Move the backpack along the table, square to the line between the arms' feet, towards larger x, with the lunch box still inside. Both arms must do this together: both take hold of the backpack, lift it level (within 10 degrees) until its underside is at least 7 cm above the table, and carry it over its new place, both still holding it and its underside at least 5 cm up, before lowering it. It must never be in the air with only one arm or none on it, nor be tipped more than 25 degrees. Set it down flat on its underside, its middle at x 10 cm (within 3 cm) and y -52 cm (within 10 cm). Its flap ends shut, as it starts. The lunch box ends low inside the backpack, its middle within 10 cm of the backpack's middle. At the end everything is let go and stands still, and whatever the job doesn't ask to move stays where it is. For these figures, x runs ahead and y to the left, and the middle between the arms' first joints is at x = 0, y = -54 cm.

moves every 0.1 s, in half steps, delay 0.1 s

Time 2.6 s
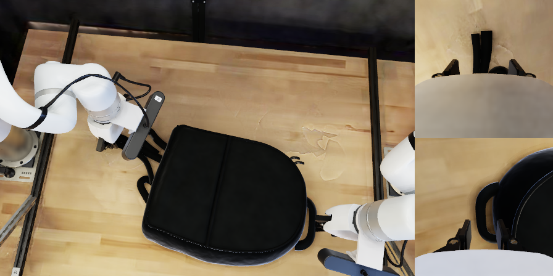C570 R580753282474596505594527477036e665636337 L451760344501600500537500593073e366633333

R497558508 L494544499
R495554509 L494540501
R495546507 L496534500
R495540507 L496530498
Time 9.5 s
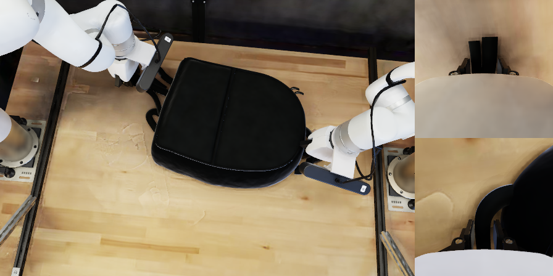C570 R580771333475597506594526478033e663634332 L453773394500600500536500593052e394634350

L500500500500500500505
hold
hold
hold
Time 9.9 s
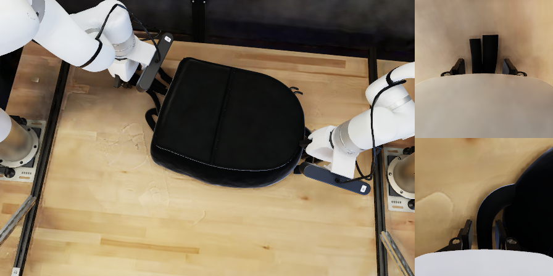C570 R580771333475597506594526478032e664635332 L453773394500600500536500593057e394634349

R504492500 L500490500
R506482499 L500480500
R507460493 L502460502
R511446493 L500446502
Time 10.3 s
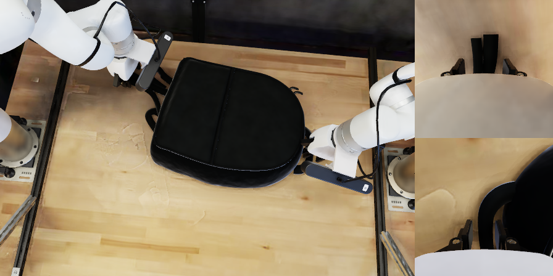C570 R582767334477597507594524477032e676641335 L452769393499600499536501593057e390633347

R503426490 L504428504
R501416492 L504420502
R493414493499498506500 L507420505
R492420497501498506500 L504426504
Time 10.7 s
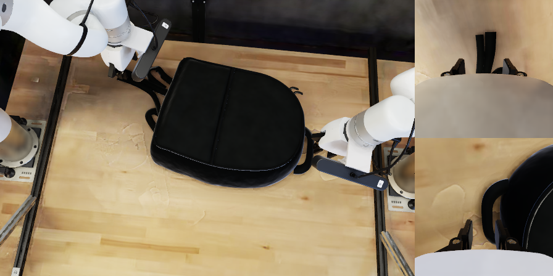C570 R585752332477597506594523477032e699657341 L452753393499600499536501593057e381632342

R490440499 L504444504
R492458501 L506462503
R498480500e506516515 L502482502
R496494500e501508512 L502494502
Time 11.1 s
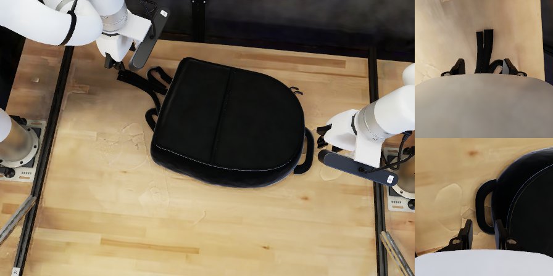C570 R584743332475597506594526478032e704665344 L453745394500600500536500593057e375631339

hold
hold
hold
hold
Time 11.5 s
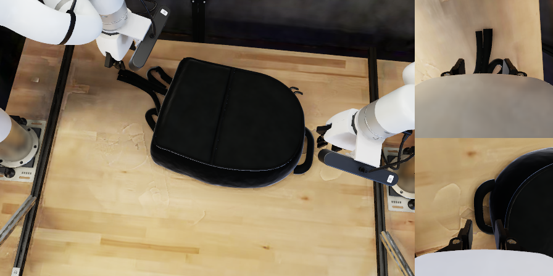C570 R584744332475597506594526478032e705665345 L453745394500600500536500593057e375632339

hold
hold
hold
hold
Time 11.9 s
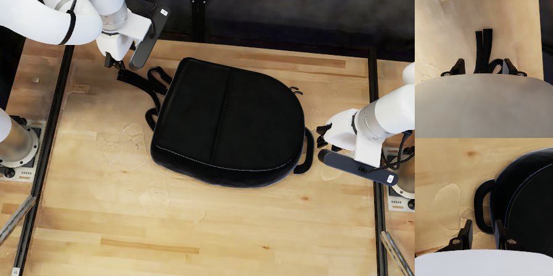C570 R584744332475597506594526478032e704665345 L453745394500600500536500593057e375632339

hold
hold
hold
hold
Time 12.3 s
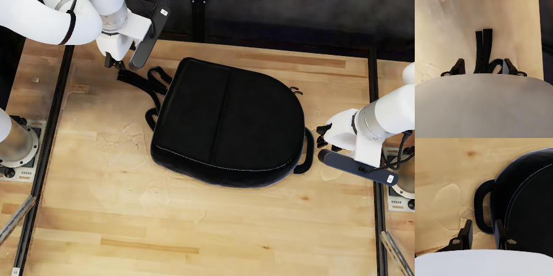C570 R584744332475597506594526478032e704665345 L453745394500600500536500593057e375632339

hold
hold
hold
hold
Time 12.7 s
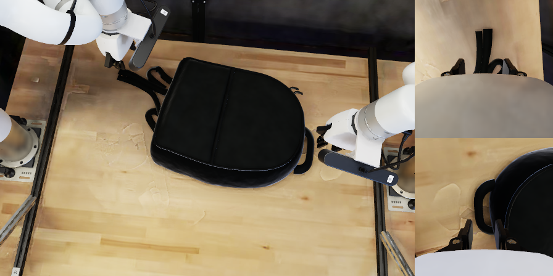C570 R584744332475597506594526478032e704665345 L453745394500600500536500593057e375632339

done
